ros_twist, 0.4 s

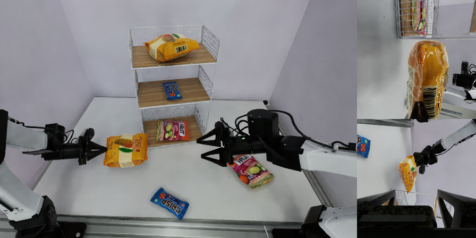R 190 -68 231, 9 95 -29, 6 29 96, 69. L 277 307 103, 33 -90 -29, 5 -30 95, 2. Camera -165 7 668, 75 1 -66, 2 -100 1

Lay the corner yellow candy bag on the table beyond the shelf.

right_twist: {linear: {x: 0.000, y: 0.000, z: 0.000}, angular: {x: 0.00, y: 0.00, z: 0.00}}
right_gripper: {position: 0.070}
left_twist: {linear: {x: -0.065, y: -0.071, z: 0.050}, angular: {x: 0.04, y: 0.06, z: -0.18}}
left_gripper: {position: 0.000}
